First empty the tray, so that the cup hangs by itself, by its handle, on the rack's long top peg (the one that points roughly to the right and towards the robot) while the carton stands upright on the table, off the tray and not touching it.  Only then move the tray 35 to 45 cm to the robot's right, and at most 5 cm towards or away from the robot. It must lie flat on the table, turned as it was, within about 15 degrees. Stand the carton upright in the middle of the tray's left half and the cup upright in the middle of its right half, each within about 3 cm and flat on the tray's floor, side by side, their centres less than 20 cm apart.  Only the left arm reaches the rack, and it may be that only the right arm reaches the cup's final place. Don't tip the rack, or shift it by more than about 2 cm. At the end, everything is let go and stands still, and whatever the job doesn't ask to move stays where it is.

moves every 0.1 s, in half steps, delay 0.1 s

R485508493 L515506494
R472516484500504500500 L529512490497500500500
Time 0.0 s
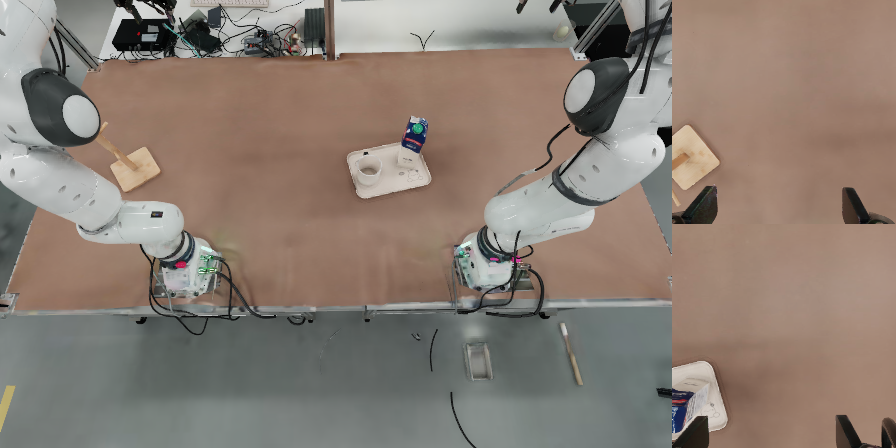C568 R635646465500600498600500502085e626601349 L372644457497600498600503499085e364601344

R446530471500506500500 L555524481496498499500
R425538458503510500500 L577532473
R401550438503514500500 L606542464494496498492
R385558419504516498500 L624548455494494498492
R373568406506518500500 L640554445493494496488
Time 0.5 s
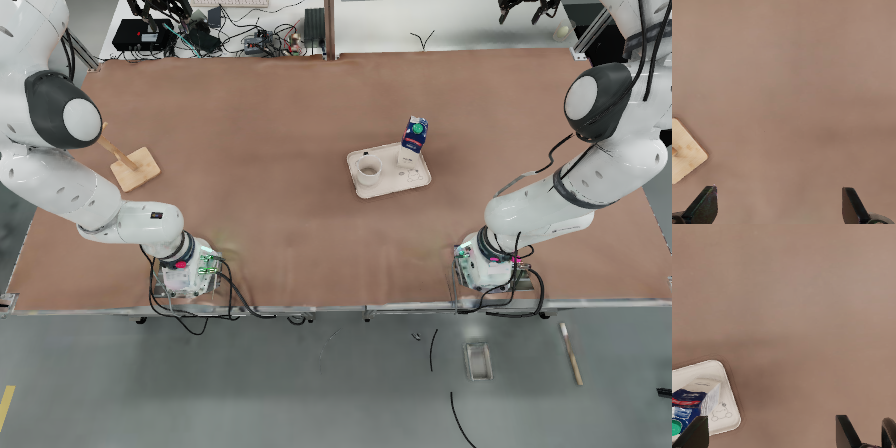C568 R621654461499600496600500496085e625600344 L385651454497600494600503500078e366601343

R369578398506518500500 L648560439493492496495
R369586395506518500500 L652562434493492496492
R370592396506518500500 L652562434493492496495
R374598402506520502500 L652562434493492496491
R374600404506520502500 L651562439491492495495
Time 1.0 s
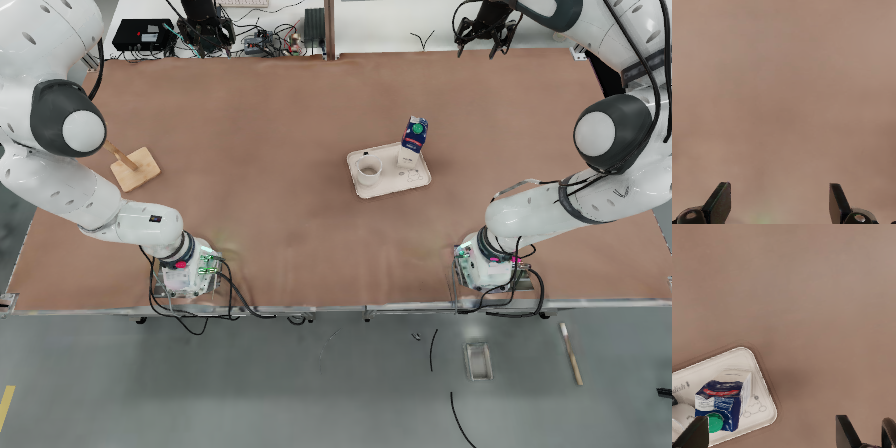C568 R594671445502600498599498487085e623599331 L414663443497599488600503503069e370601343

R380606410505520504500 L653564443491492495491
R383608415505520504500 L654566447490492494495
R397606424505518504500 L657570449490492494491
R409602431505516504500 L657572449488492495495
R430590444503514505500 L656576451488492495492
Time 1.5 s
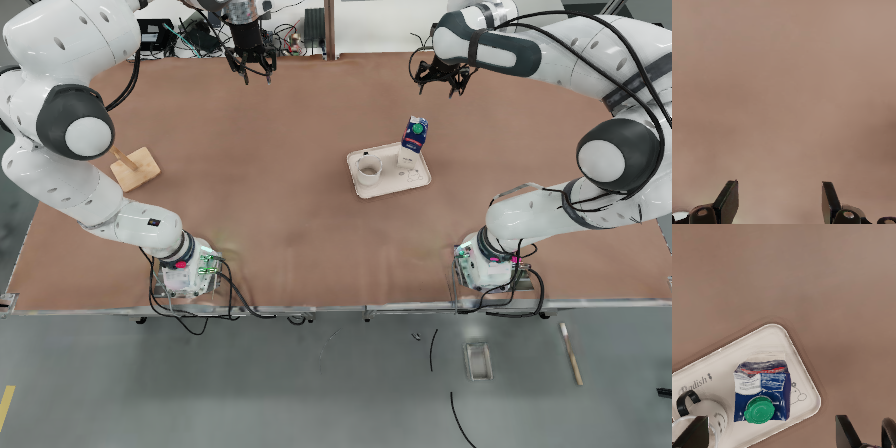C568 R571693432502600499597497478085e620599326 L442676432499598483600502506055e375603347

R444578455503512505500 L656578451487492494500
R460560469502510504500 L655578452487492494493
R467546480500508506500 L654580454487492494500
R476526491500508506500 L653584458487492494495
R483512496500506506500 L651588460487492494500
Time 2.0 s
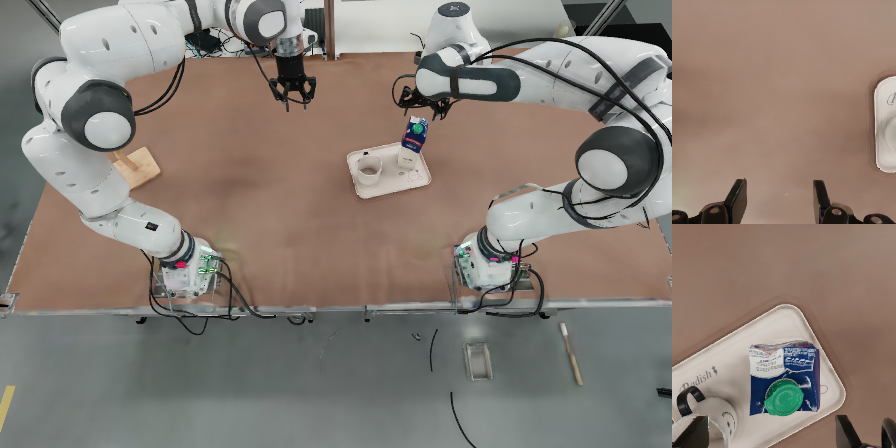C568 R565705425502600500597498474085e619599326 L469693422501597476600502509048e383609356

R486504498499506504500 L647596462488492495500
R486500498499504504500 L643600463488492495500
R486500498499504504500 L636606465490494497500
R486500498499504504500 L629610470491494498500
R488500498 L616606477493494499500
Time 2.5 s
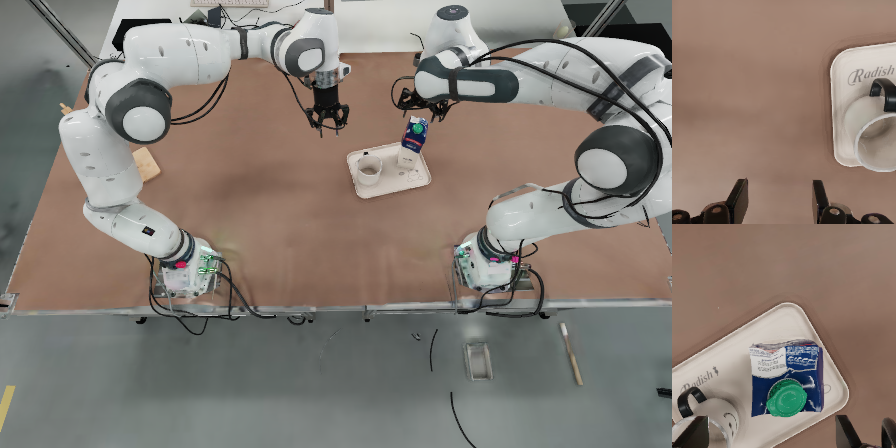C568 R564706425501600500596499473085e619599326 L494714412504595469599500513046e395619367

R490500499 L605602484496496502500
R494500500 L586586491499496502500
L572574498
L554554504502496501500
L540538508
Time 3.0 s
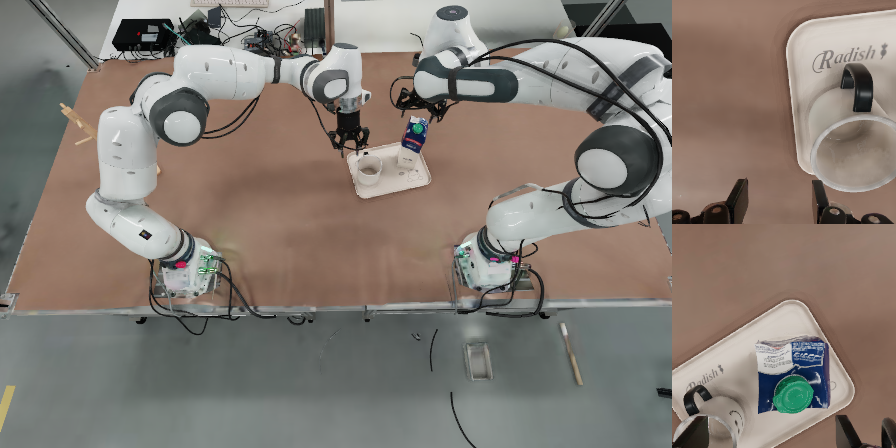C568 R563706425500600500596500472085e619599326 L509732407505593464599500515046e405631373

L527518512
L517504514
L511498515506500502500
L507496514506500502500
L506496508
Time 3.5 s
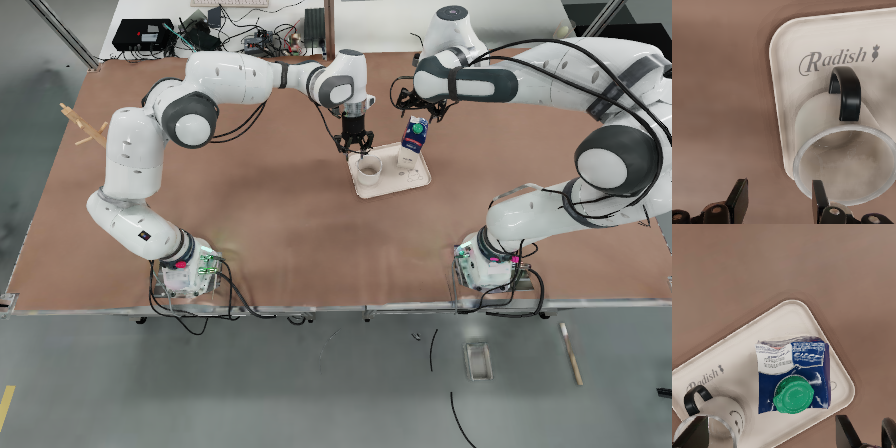C568 R563706425500600500596500472085e619599326 L512734408506594465599500516046e408635375

hold
hold
L498504499
L497502500
hold
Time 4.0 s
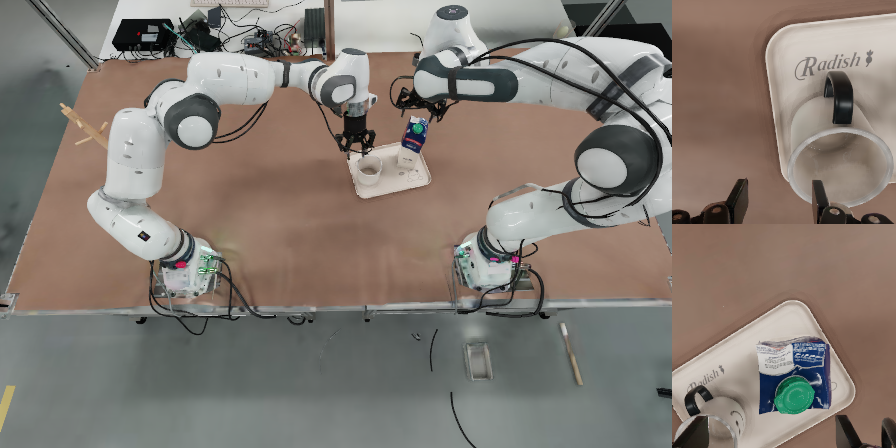C568 R563706425500600500596500472085e619599326 L513735408505594466599500515046e409636375

hold
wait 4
R510510503 L505514494
R521518510500496500500 L512528492
R529538512500494500500 L517550483500504500500
R534556516500492500500 L522566480
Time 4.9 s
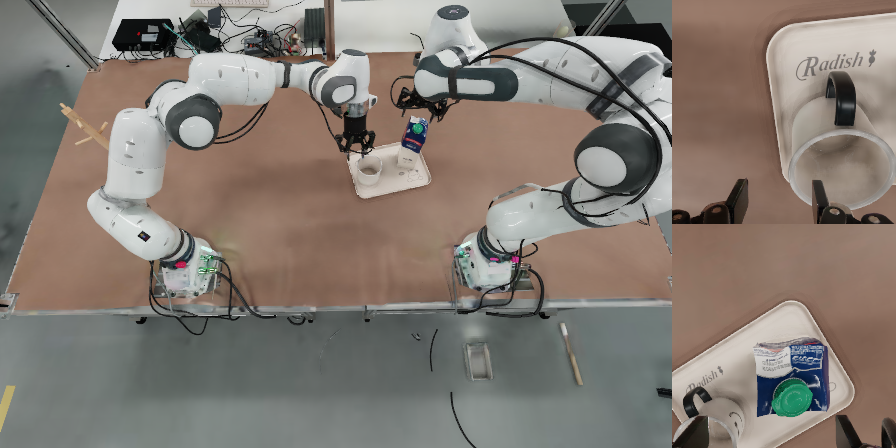C568 R564707426500600499596500472085e619599328 L513737407504594465599501515046e410638375

R529572512501492498500 L522574480
R523580506501494498500 L521574481
R516580503503494497500 L514562486
R514578502504494498500 L509550489
R514564502505494497500 L504530495
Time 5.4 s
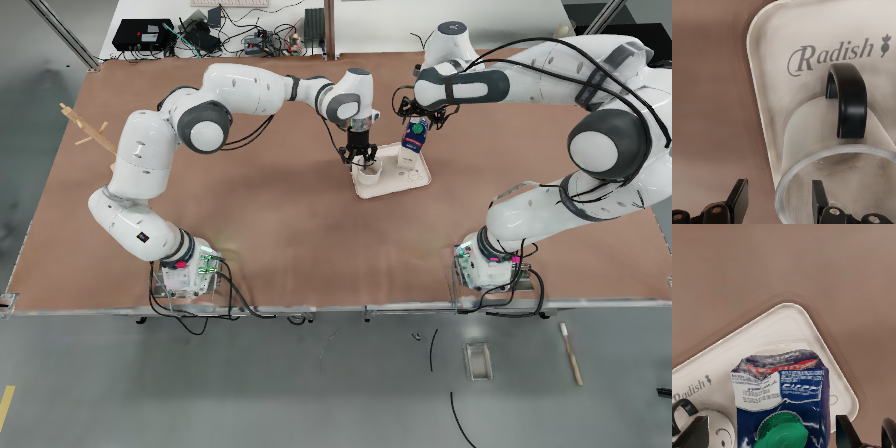C568 R566721427498600498596501473085e618599334 L516750403503593464599502513046e413642376

R514550502504494495500 L501516498
R514530502504494495500 L499506502
R514514502505494494500 L500504503
R515506504507494495500 L497502500504500498460
R516502503507494495500 L496502499501500498460
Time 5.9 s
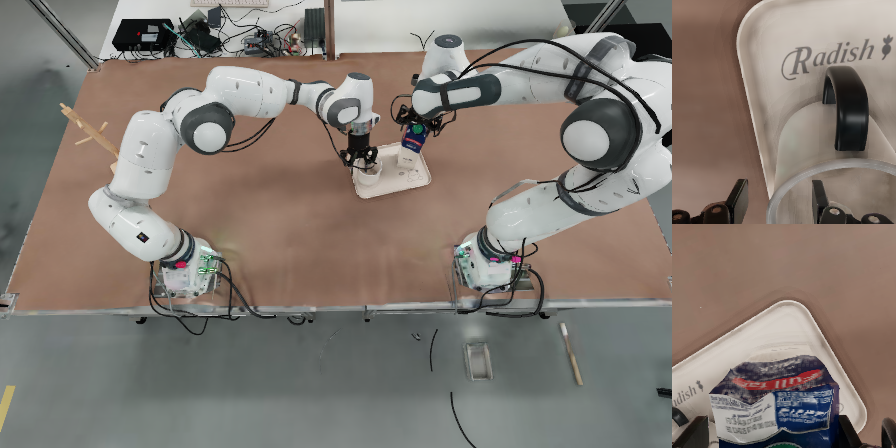C568 R566726427498600497596501472085e617600338 L517751403504594465599500514046e414643376

R516502503507494495460 L494498498501500498460
R516502503507494495460 L494496498500500500469
R514502499505496497460 L496492499500500500482
R513502497504498495460 L497494497500500500492
R514502499503498497460 L500494497500500500493
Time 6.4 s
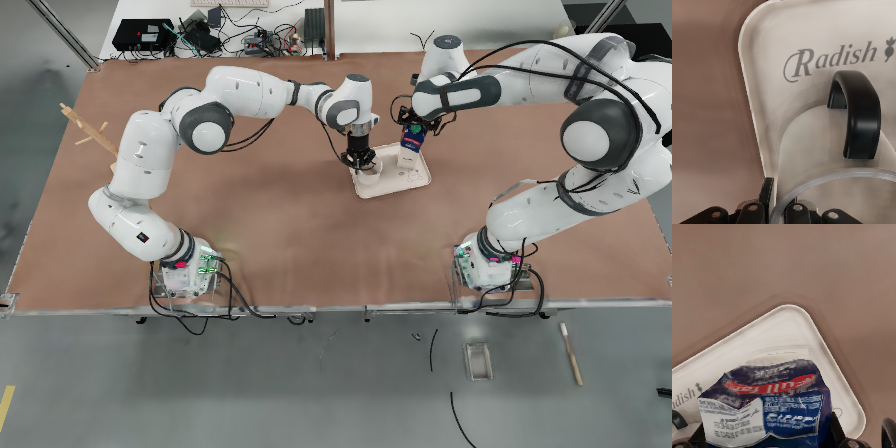C568 R566726428499600499597501475071e617600338 L516752403504594466599500514008e413643376

R514502496503500497460 L501496498498500499493
R514486496 L502480501
R514470496 L503462500
R514440499 L496434499
R510412501 L485412496
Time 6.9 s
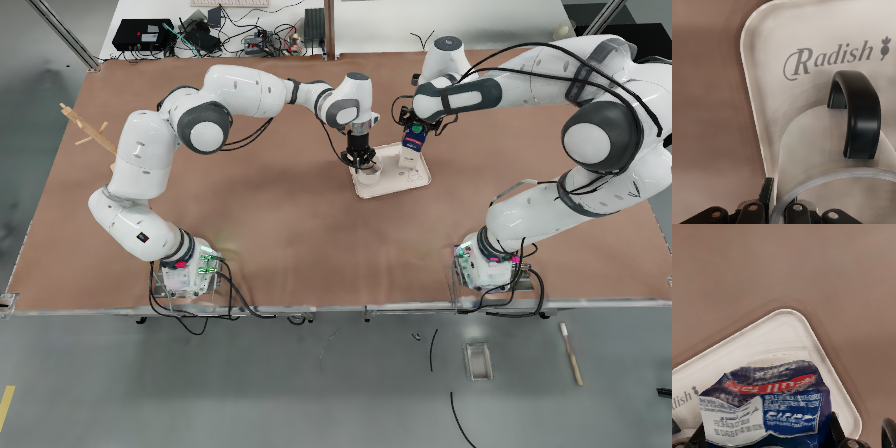C568 R568725428500600501597500475071e617599336 L516748404505594468599499513008e412639375

R514400514497496500490 L457408490497500500493
R520398532499492502490 L432414485497500500493
R538420558497486503490 L392434477497502497493
R552444578496482502490 L360450471497504497493
R571464602493478502490 L332460466500506494493
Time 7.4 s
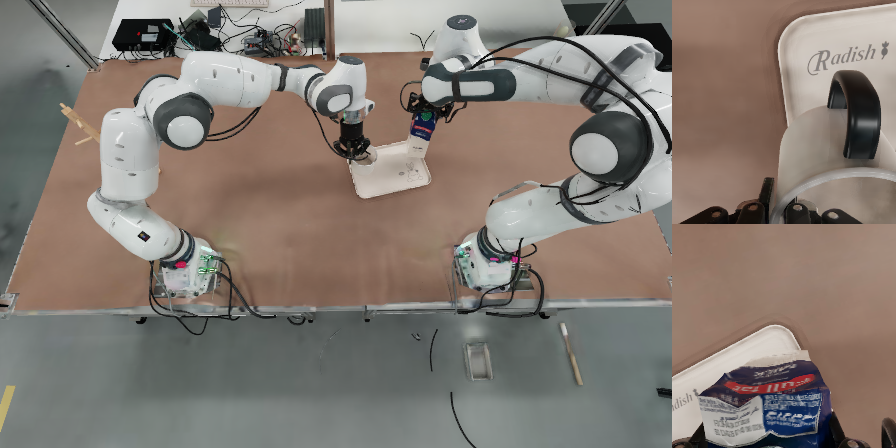C568 R576712435501600503598500480071e619599332 L505734404503596471599500512008e403627369

R580478619493474502490 L315464465501506493493
R583488638493472502490 L309462463502508491493
R584494649490470502490 L308458461505508491493
R584498654490470502490 L309456463508508491493
R585496657490470502490 L315456462508508491493
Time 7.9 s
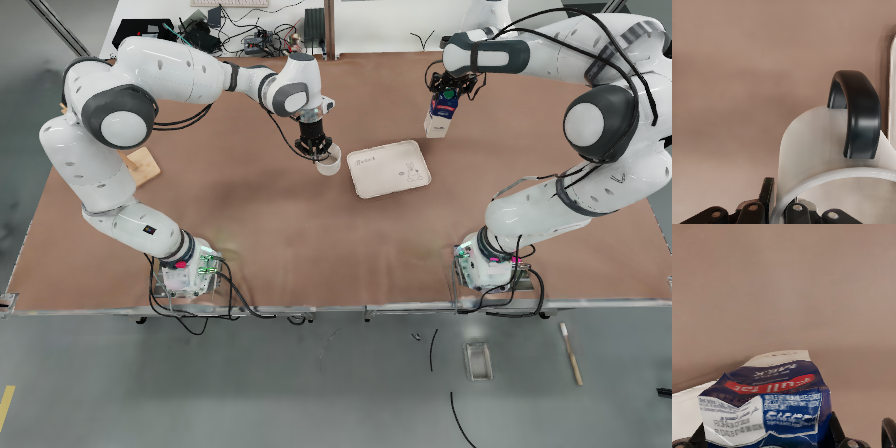C568 R596710456501600504600499498071e621601344 L470729402504596473600498508008e385609353

R585496657492470501490 L318456465509508492493
R582494655492470501490 L323456469511508491493
R572500644492472501490 L326454474512508489493
R564506632492474501490 L328454475512508489493
R546522610493478502490 L330452475512510489493
